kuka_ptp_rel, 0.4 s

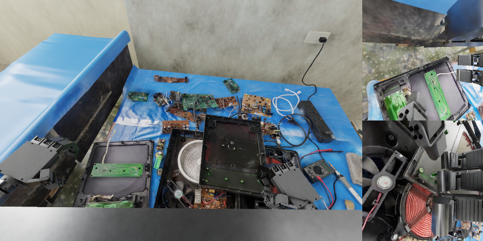R joints -139 108 -80 120 114 -44 58, 274 -300 120, 14 34 -93, -97 21 -7, 0, tips -61 -84 119, -58 -90 114, -31 -92 92, -6 -90 64. L joints -133 -22 34 115 -102 74 -123, 296 415 215, -5 -1 -100, 98 19 -5, 77, tips -58 69 138, -74 156 130, -52 182 130, -11 105 32. Torso joints 35. Base. Camera 59 0 779, 62 1 -78, 1 -100 -1

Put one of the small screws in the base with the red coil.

R: PTP_REL {A1 -2.27, A2 0.01, A3 3.25, A4 -0.08, A5 3.04, A6 -2.80, A7 -0.49}
L: GRIP(78.2)
